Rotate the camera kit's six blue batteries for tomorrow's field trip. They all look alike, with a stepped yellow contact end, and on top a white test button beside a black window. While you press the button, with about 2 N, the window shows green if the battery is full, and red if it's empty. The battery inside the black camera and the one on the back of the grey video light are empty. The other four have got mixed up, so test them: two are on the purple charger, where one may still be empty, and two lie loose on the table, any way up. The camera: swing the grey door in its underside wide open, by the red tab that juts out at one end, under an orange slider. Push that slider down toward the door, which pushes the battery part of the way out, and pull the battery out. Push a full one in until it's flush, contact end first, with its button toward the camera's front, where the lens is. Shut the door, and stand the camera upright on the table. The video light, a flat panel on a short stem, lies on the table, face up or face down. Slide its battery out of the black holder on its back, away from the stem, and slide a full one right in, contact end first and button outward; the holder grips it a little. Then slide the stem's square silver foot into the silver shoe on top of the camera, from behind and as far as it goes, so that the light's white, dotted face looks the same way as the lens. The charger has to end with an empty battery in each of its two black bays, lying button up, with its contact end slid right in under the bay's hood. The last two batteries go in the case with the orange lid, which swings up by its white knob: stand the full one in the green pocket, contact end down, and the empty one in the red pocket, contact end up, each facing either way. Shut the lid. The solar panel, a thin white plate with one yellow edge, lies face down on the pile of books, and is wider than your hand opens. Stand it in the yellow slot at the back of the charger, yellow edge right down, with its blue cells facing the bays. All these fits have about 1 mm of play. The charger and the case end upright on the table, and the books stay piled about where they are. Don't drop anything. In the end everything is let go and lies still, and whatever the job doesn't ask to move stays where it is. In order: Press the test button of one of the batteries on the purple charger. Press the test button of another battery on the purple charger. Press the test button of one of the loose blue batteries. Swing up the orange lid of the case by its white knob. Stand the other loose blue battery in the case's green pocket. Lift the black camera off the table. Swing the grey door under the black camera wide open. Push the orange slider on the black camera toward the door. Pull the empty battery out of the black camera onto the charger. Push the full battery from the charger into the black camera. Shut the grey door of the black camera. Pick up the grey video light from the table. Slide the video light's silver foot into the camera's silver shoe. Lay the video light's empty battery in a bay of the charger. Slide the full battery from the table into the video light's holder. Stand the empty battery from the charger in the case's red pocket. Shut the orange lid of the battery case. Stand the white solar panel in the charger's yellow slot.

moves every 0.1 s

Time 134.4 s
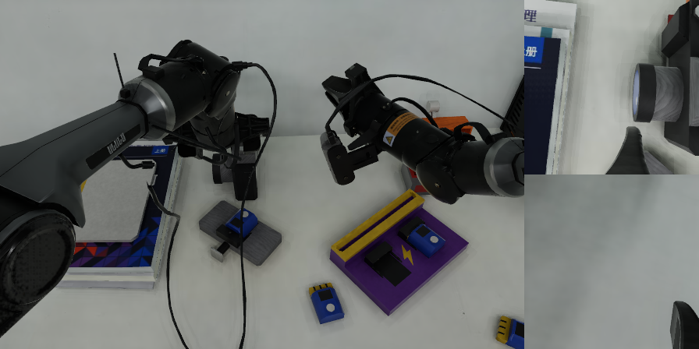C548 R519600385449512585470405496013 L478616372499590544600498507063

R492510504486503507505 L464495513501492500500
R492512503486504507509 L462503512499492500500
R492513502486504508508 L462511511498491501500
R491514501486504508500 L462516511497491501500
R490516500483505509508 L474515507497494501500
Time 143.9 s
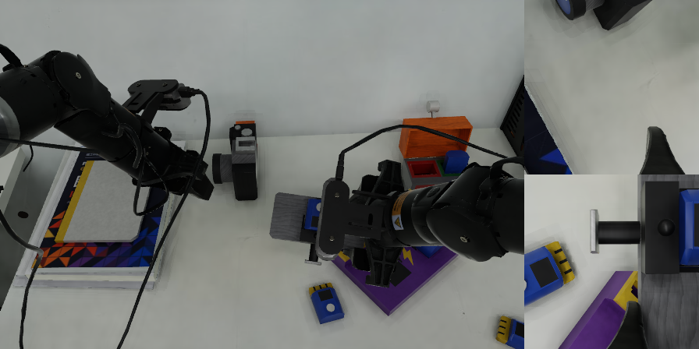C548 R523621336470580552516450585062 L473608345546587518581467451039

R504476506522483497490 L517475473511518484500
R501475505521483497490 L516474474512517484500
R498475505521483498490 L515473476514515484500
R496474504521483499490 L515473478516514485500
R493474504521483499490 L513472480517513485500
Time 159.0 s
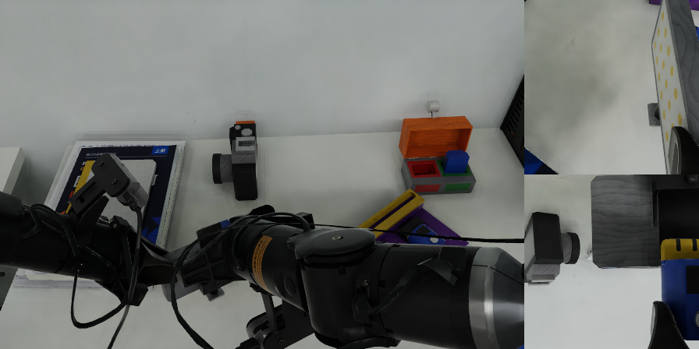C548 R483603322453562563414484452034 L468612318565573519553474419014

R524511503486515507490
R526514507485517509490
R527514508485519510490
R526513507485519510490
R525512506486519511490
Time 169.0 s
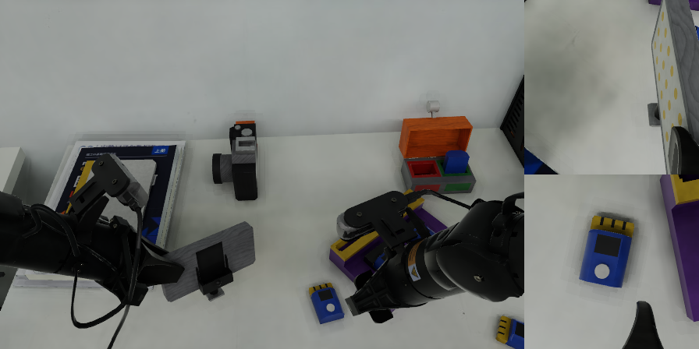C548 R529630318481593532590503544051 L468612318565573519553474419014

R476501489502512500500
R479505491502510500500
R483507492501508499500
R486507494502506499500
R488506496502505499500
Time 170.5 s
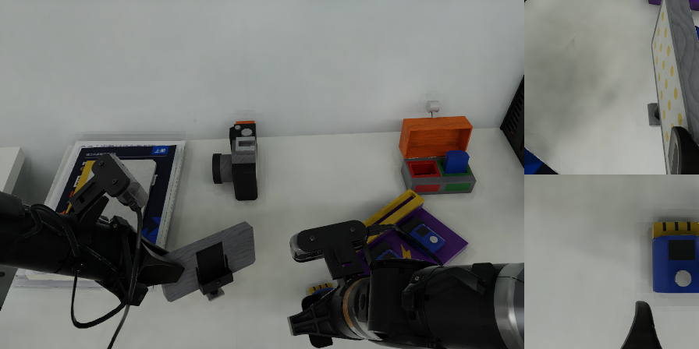C548 R515633313487591540597503524052 L468612318565573519553474419014

hold
hold
hold
R500508504
R499514508
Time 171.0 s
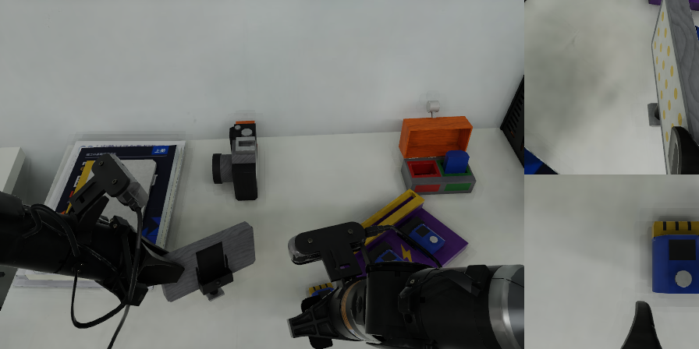C548 R515634313489591540597501525052 L468612318565573519553474419014

R499516509
R498514509
R498511509
R498510508
R498509507
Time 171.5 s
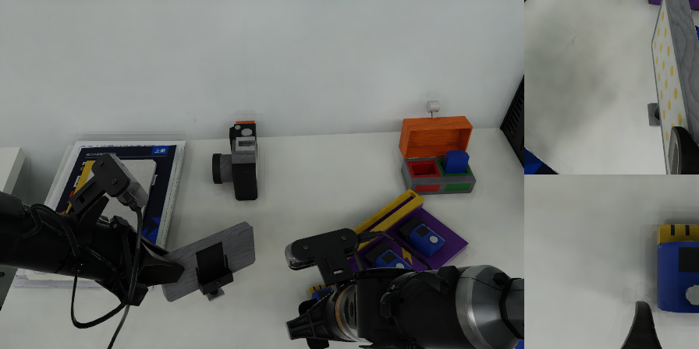C548 R515640315489591540597500526052 L468612318565573519553474419014

R499506506
R499505506
R499506506
R498507506
R499505505
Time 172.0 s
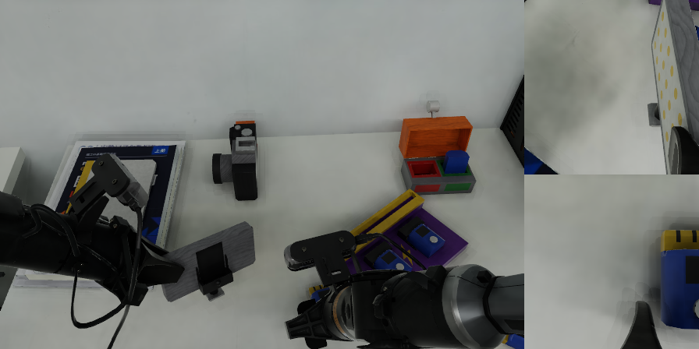C548 R515643316489591540597500526052 L468612318565573519553474419014

R499502504
R499500503
R499500502
R500500502
R500500502
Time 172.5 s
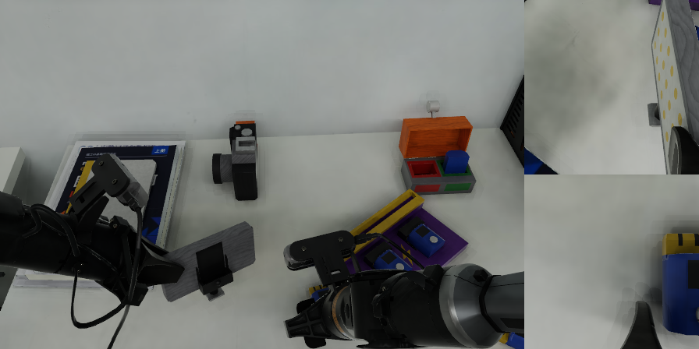C548 R515643317489591540597501526052 L468612318565573519553474419014

hold
R500500501501501500470
R500500500501500500470
R500500500500500500482
R500500499500500500489
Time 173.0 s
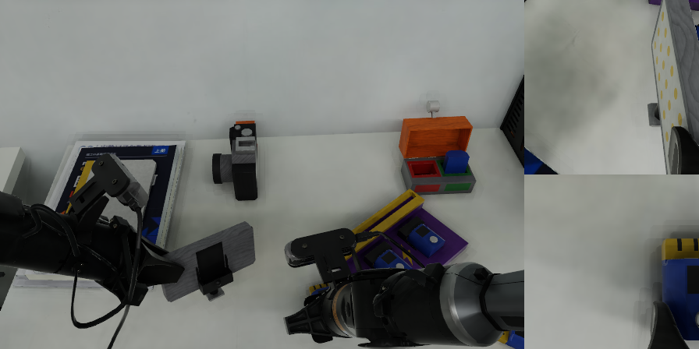C548 R515643318488591541597501525034 L468612318565573519553474419014

R500500498500500500489
R500500498500500500489
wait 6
R500493500
R500486500
R500480499
R498475500
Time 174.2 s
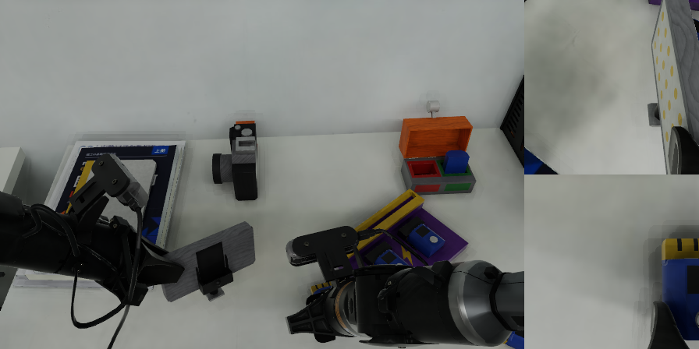C548 R515641317489591540597501525034 L468612318565573519553474419014

R497477500502493498490
R495481499505485495490
R495485498506480493490
R496486497507478492490
R498487497507477491490
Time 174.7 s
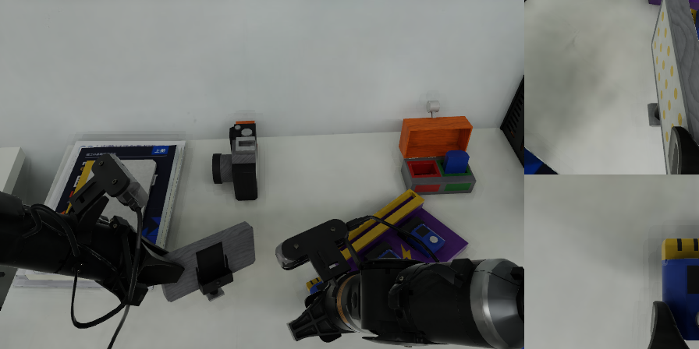C548 R515636316487590542591493541034 L468612318565573519553474419014

R498488497507477491490
R497488498507477490490
R497488498508477490490
R497488498508477491490
R498488498508477490490
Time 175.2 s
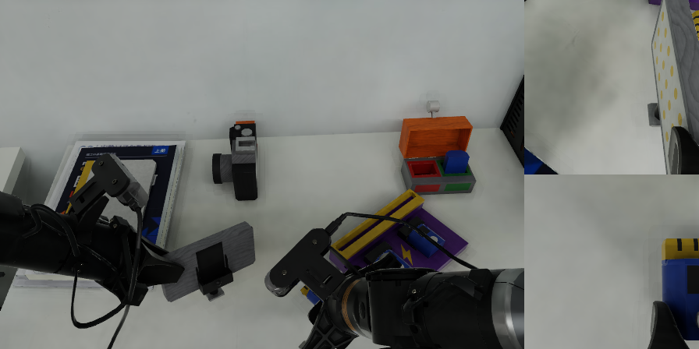C548 R515633315486588546570476568034 L468612318565573519553474419014

R496488498508477490490
R495488498508476491490
R495488498508477491490
R494488498508477491490
R493488498509477491490
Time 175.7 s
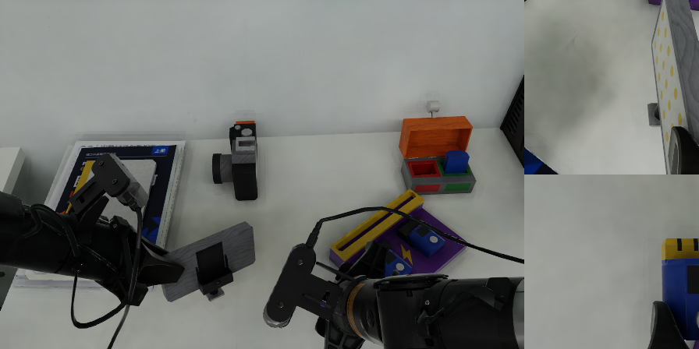C548 R514630314484586548545463581034 L468612318565573519553474419014

R492488498509477491490
R492488498509477491490
R491487499509477491490
R491487499509477491490
R491487499510477491490
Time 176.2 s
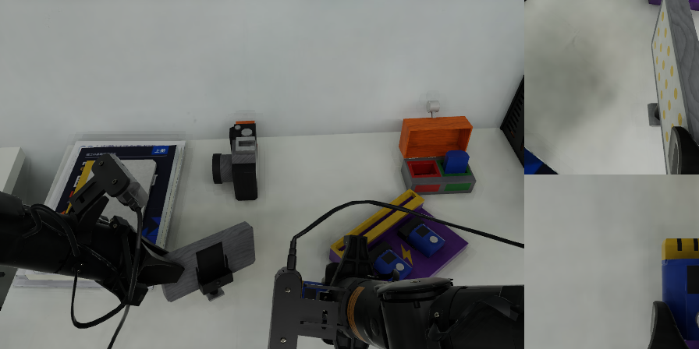C548 R513627313480583552509449586034 L468612318565573519553474419014

R490487499510478491490
R489487500510478491490
R489487500510478491490
R488486500510478491490
R487485501511478491490
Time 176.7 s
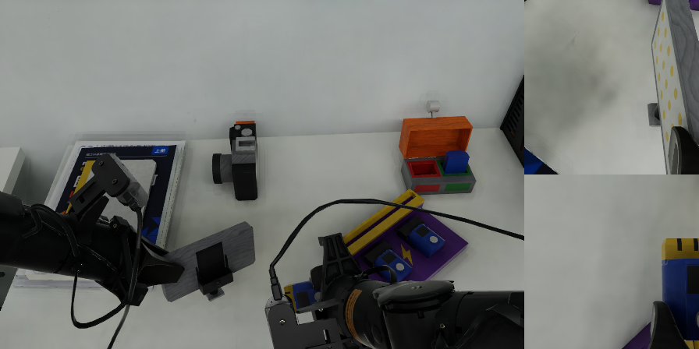C548 R511624313476580554476441577034 L468612318565573519553474419014

R486485501511478491490
R485483502511478491490
R484482502512479492490
R482481503512479492490
R482481503512479492490
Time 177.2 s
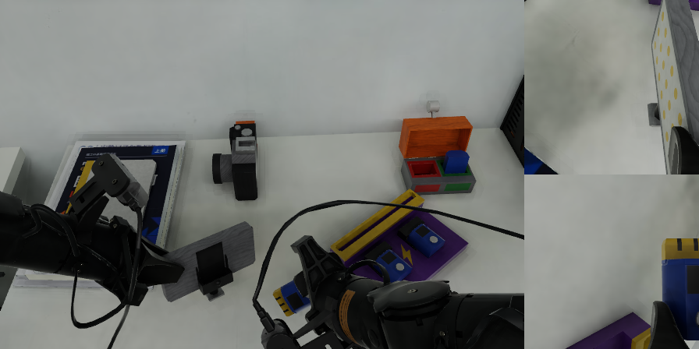C548 R507622314472577557447438558034 L468612318565573519553474419014

R481481503512479492490
R481482503513479492490
R480481503513480492490
R480482503513480492490
R480482503513480491490
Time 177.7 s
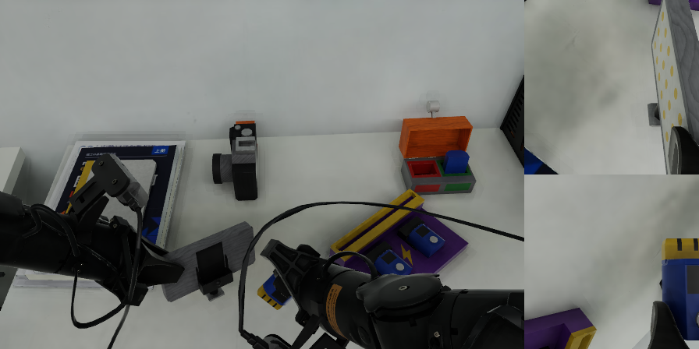C548 R502617315466573560426440531034 L468612318565573519553474419014

R480484503513480491490
R480484503513480490490
R479485503514480490490
R479486503514480490490
R479486503514480490490
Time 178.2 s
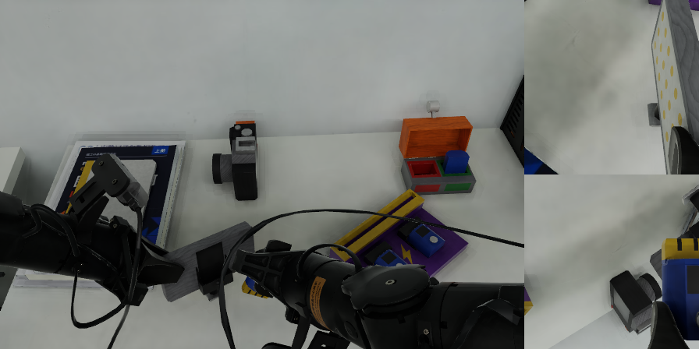C548 R496612317460568562414450499034 L468612318565573519553474419014

R479486503514481490490
R479486503514481490490
R478486503515481490490
R478486503515482490490
R478486503516482490490
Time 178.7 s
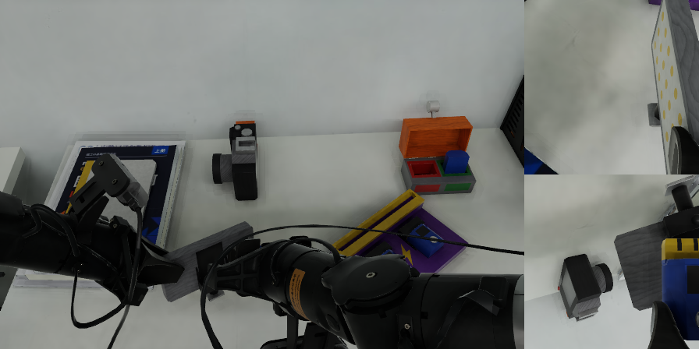C548 R490608319454563563411466469034 L468612318565573519553474419014

R479486502516482489490
R479488503514484490490
R481491504512486492490
R485493503509490495490
R488497503506494497490
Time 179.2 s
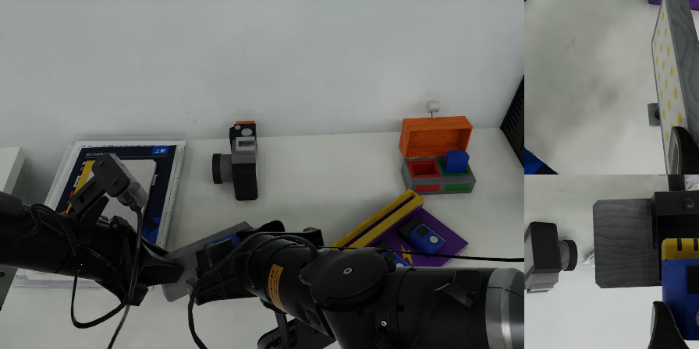C548 R484606320450559563416484448034 L468612318565573519553474419014

R490499505504497499490
R491501505503498500490
R491501506
R491500506502498501490
R493498504
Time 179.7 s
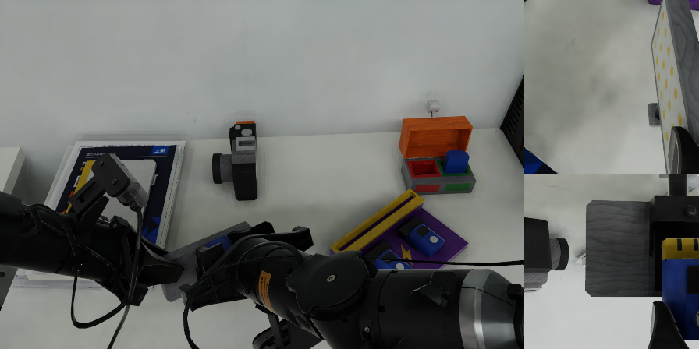C548 R482608321448558563418487444034 L468612318565573519553474419014

R495497503
R497496504
R497496504
R497496503
R498496504
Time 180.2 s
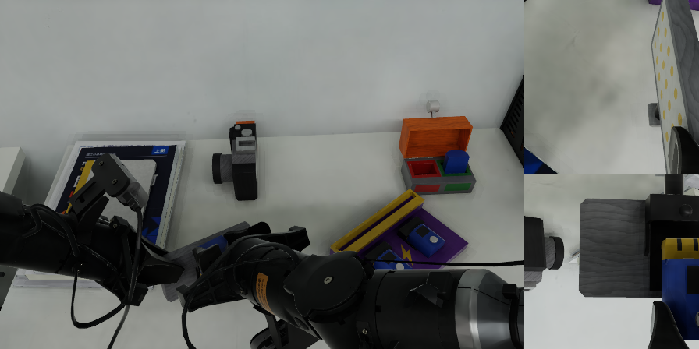C548 R481608321447558562419487443034 L468612318565573519553474419014

R498496503
R499498502
hold
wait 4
R499501502
R498502504
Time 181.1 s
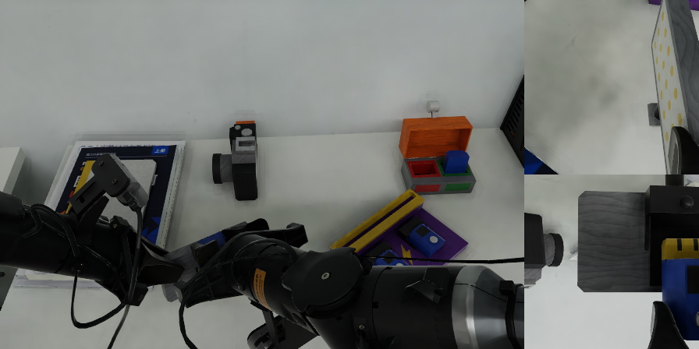C548 R480607322447557563418486444034 L468612318565573519553474419014

R497502505
R496502505499500500490
R497501503
R498501501
R502503502
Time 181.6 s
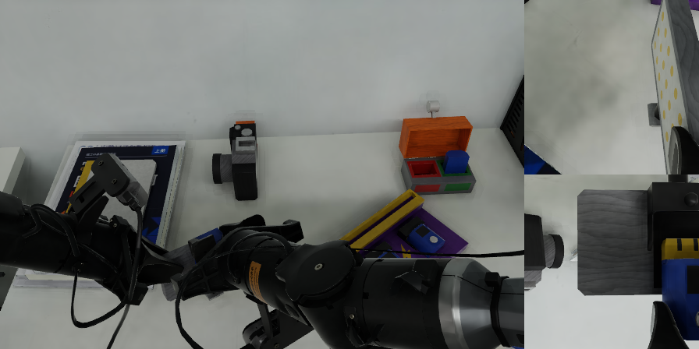C548 R479608324447557563418485445034 L468612319565573520553475419014

R506505503
R506506503
R505507501 L501500498
R503509498500501497490 L501500498
R502510497500504497490 L501500498
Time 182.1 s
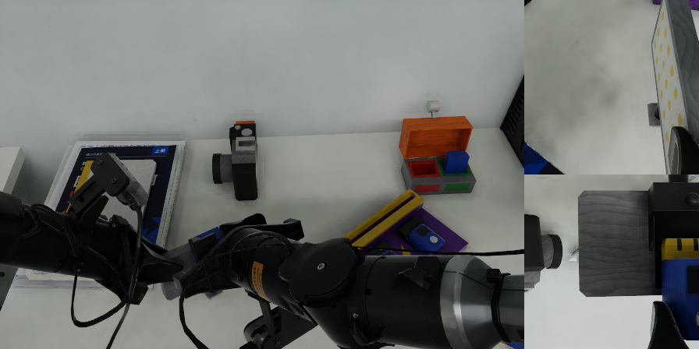C548 R479608324446557562418484444034 L468612319565574521554475419014

R501512496500505496490 L501500498
R501515497500505496490 L501500498
R500515496499503497490 L501499498
R500511497
R500510497499501498490
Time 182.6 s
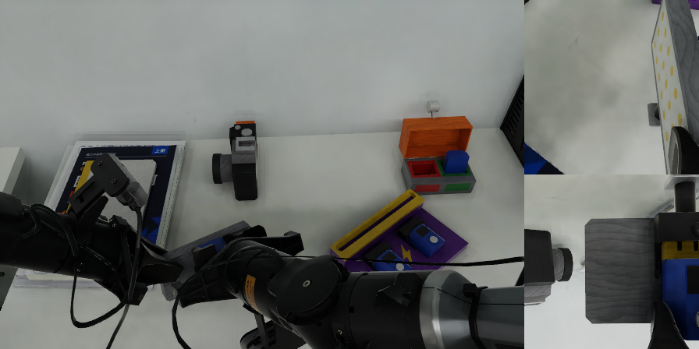C548 R480612323451559564415486449034 L468612319565574520554475419014

R500511496
R500513496499500497490
R501510497
R501508497
R501508497
R501508497
R501508498
R501508498
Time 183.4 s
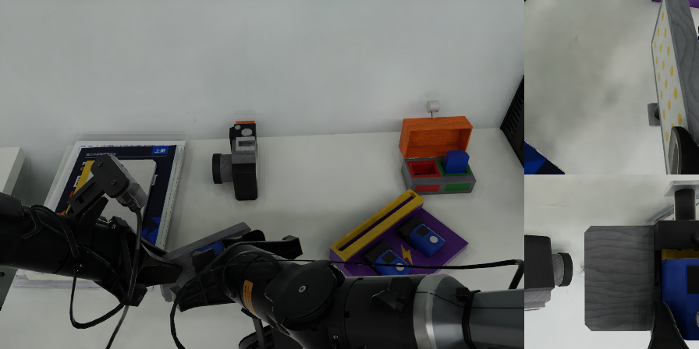C548 R479613323452560564415486449034 L467612318564574520554475419014

R501507498
R501507498
R502506499
R502505499
R502503499
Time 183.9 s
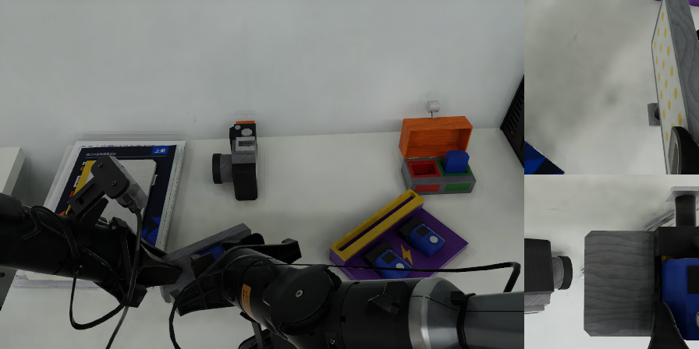C548 R479615322452560564415487449034 L467612318564574520553475419014

R502502500
hold
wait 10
R500501500
R500501500500500500514
R500501499500500500513
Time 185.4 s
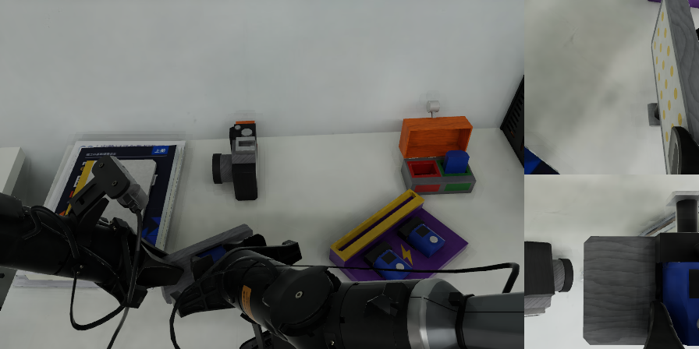C548 R480616322453561563415487449041 L468612318565573519553474419014

R500500499500500500509
R498496501 L497503503
R498495502 L497503502
R498495502 L497503502
R498495501 L497503502
R498495501 L497503502
R502491496 L486495508499493505490
R506486491 L476487514498487509490
R510483487 L469485519496482513490
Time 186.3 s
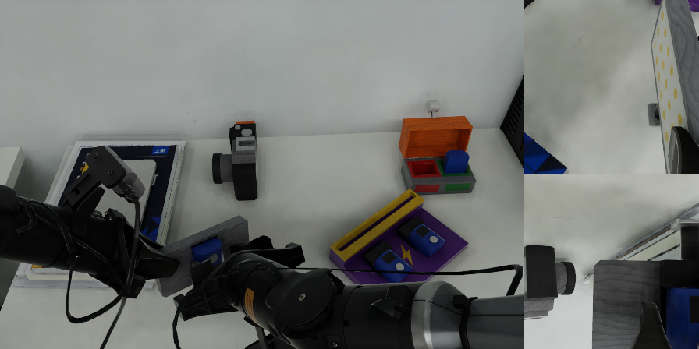C548 R481615321453561563415487449045 L466609320561576522558475423014

R513481483 L467488521494480515490
R507488502502504500500 L468493522494479515490
R501494522503509499500 L471495523495479515490
R499497526503509499500 L478497519497484512490
R498501533504511499500 L481497521499485510490
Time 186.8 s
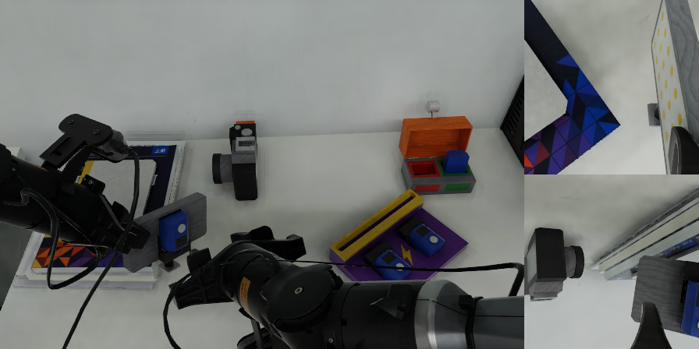C548 R481611324457559568412489454045 L457605326542587526578481440014

R500505538504512498500 L482497523500485510490
R500506541504513498500 L483497525501485510490
R502507543504514498509 L483495528502484510490
R504508544504515498509 L484494531504483510490
R505509544504515498505 L486493532505483509490
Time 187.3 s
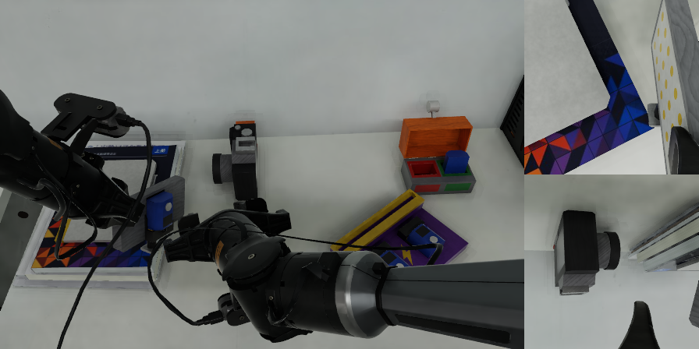C548 R480615340471556578405494470054 L454603333526592530589490456014

R509511544504515498500 L489492534507483508490
R511513543504515498500 L491490536508483508490
R513513542504515497500 L493489536509484507490
R515515541504516497500 L497488538511484506490
R518516539504517497500 L501488540513484506490
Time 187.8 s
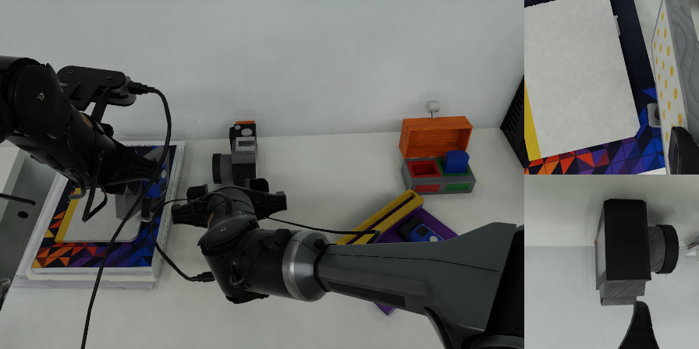C548 R483622357490552585401499489054 L453600343510591539597500475014

R519517537503516497500 L504487541513485505490
R515511525502511498500 L510486543515486503490
R510504513501506499500 L516484545517487502490
R505498504 L518485541517489501490
R502496502 L524486539517491500490
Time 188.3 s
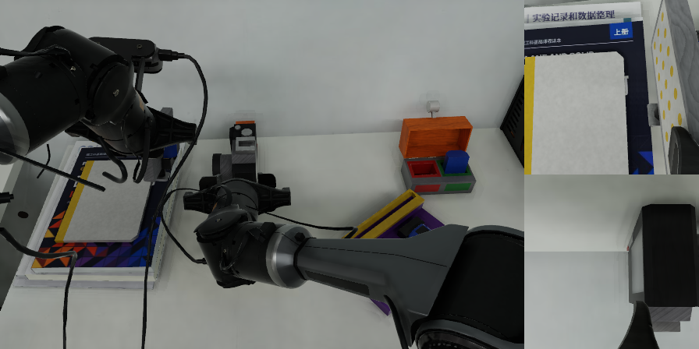C548 R487627364500550586400501500054 L460597355497585553600507494014

R502496501 L529487537517492499490
R503497501 L533488536517493498490
R503498501 L537490532517496497490
R502498501 L540491529516498496490
R501498501 L542492527515499496490
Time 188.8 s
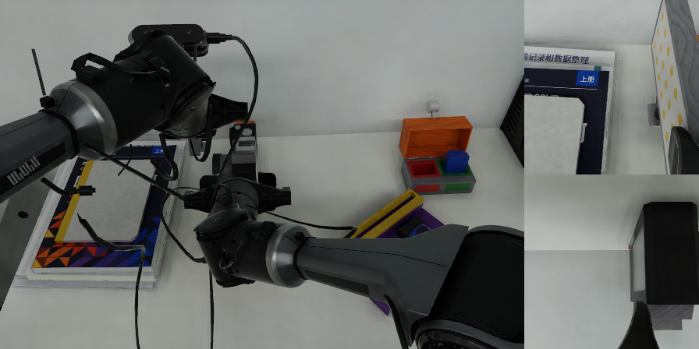C548 R487626364501550586400501500054 L474596365494576565600504504014

R501498500 L544496523514501496490
R501498500 L544499518513502496490
R500498500 L542501515511503496490
L531499513509503497490
L526499510507504498490
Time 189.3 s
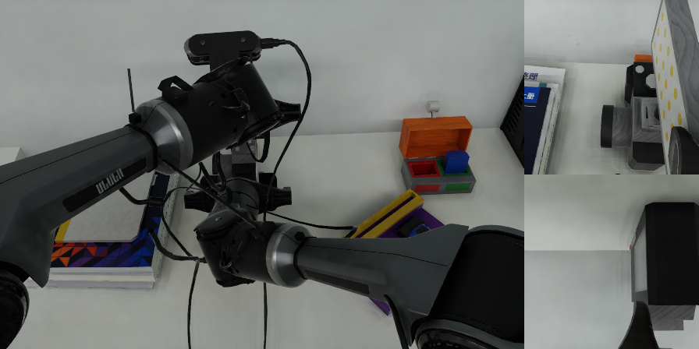C548 R487626364501550586400501501054 L489599368497570572600500505014

L522500508506504498490
L521501507506504499490
L520501507505504499490
L517499507505504499490
L514498507505504499490
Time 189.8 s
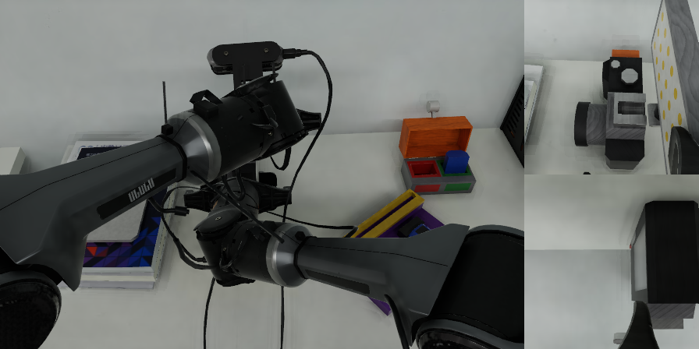C548 R487626364501550586400501501054 L495601367498569572600499503014

L513497507505504499490
L513497507505504499490
L513497507505504499490
L513497507505504499490
L510496507504504499490
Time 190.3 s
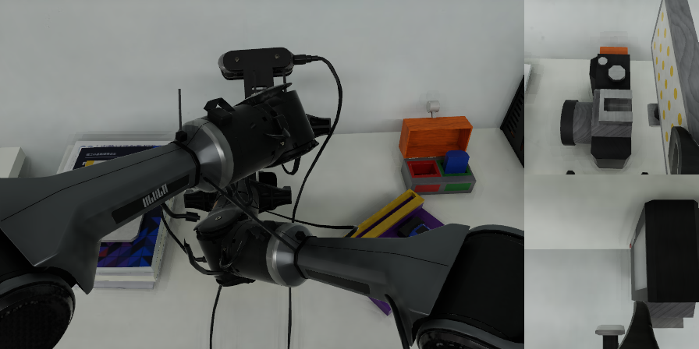C548 R487626364501550587400501501054 L498603367500568573600499502014

L507495507504504499490
L505493508504503499490
L505493508504503499490
L504494508504503500490
L504495507504503500490
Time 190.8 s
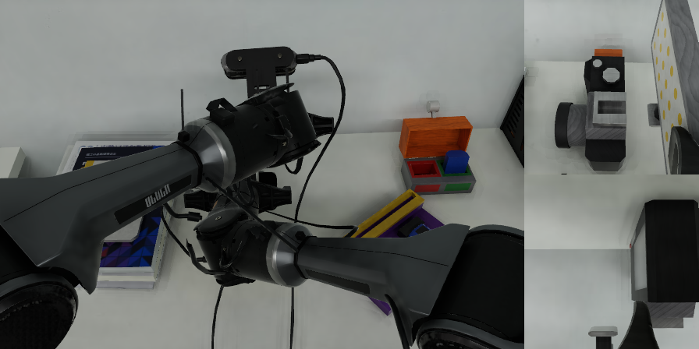C548 R487626364501550587400501501054 L500603367501567574600498501014

L503495506503503500490
L502496505
L500498503
hold
hold
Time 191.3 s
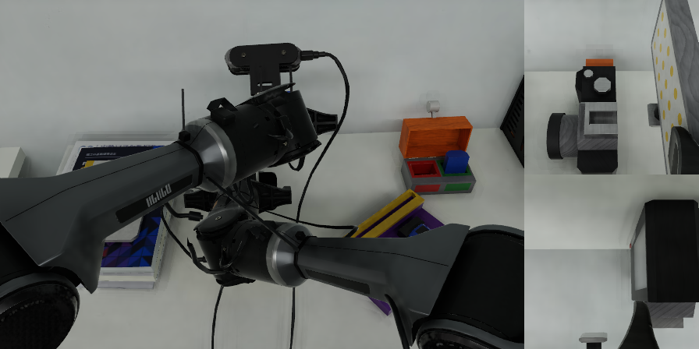C548 R487626364501550587400501501054 L501602368503566575600497498014

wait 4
R500504508 L497503500
R500507514 L494505500
R500509517 L493506500
R500513516 L493506499
R499514513 L494503499
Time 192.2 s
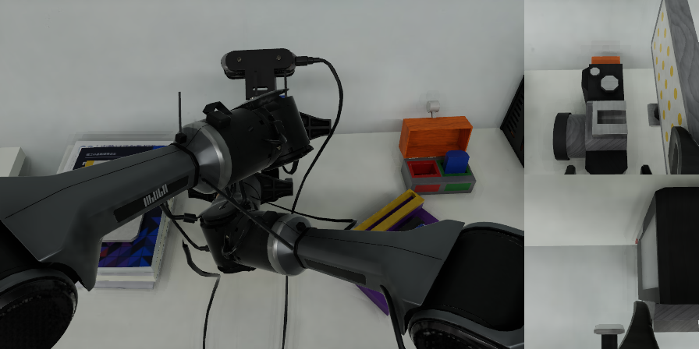C548 R489627369502549587400501502054 L499604369503566575600499497014

R497513510 L494502498
R497512509 L495500498
R497510507 L496499499501499499490
R497510507 L495500499
R497510507 L493501498
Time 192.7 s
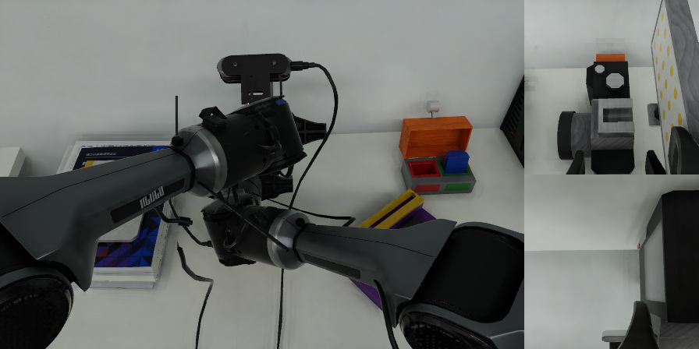C548 R489628372502549587400501502054 L498606369503566575600499497014

R497510508 L492502498
R497510505 L494500498
R497509503 L497498499
R497508501 L498497498
R497507501 L498497498
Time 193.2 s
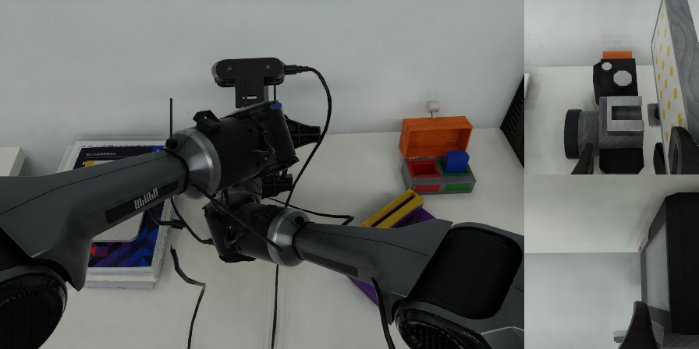C548 R489629374502549587400501502054 L496607369503566575600499498014

R496506501 L499497498
R497506501 L499497498
R497506501499499500470 L499498498
R499504500500500500470 L499499499
R500502500500500500482
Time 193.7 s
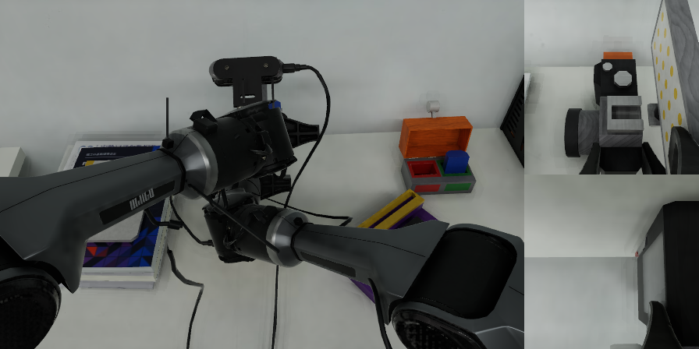C548 R488631374501550587400501501038 L496606369503565576600498498014

R500501500500500500487
R500501500500500500487
R500501500500500500487
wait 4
L497500499
L495501499
L494501499
L494500500
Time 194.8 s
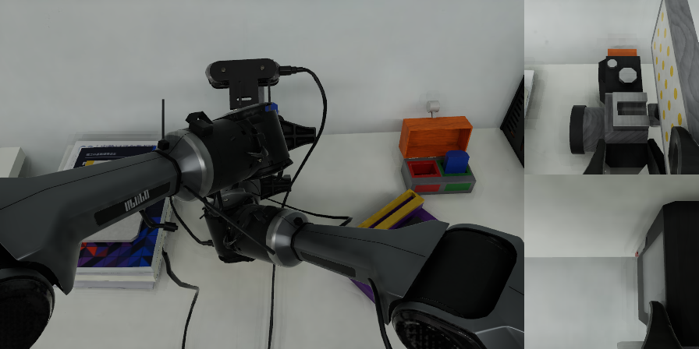C548 R488631374501550587400501501038 L494606368502566575600498498014

L496498500
L497498500
L497497501
L497497501
L497497501
L497496501
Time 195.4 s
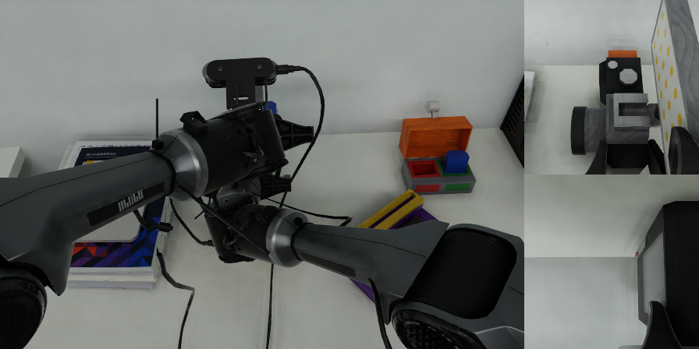C548 R488631374501550587400501501038 L494606368503565576600497498014

L496497501
L496498500
L494499500
L492500500
L490502500
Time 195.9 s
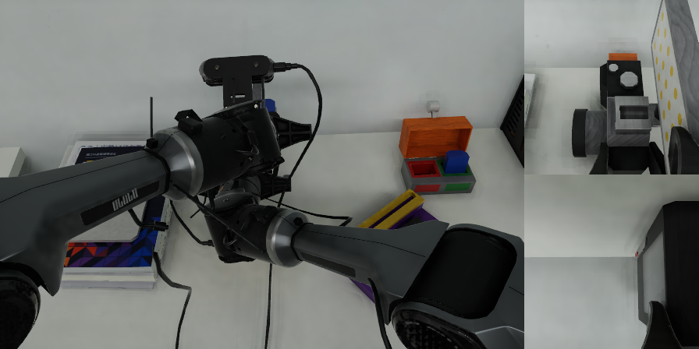C548 R488631374501550587400501501038 L493605368504565576600496498014

L487502500
L488502500
L486502500
L484502500500498503490
L483502500500498503490
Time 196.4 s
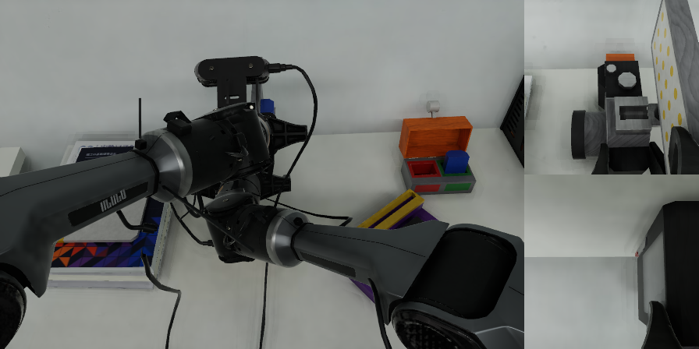C548 R488631374501550587400501500038 L493605368508564576600495495014

L481502501500497503490
L479502501499497503490
L479502501499496503490
L480502501499496504490
L481502501499496504490
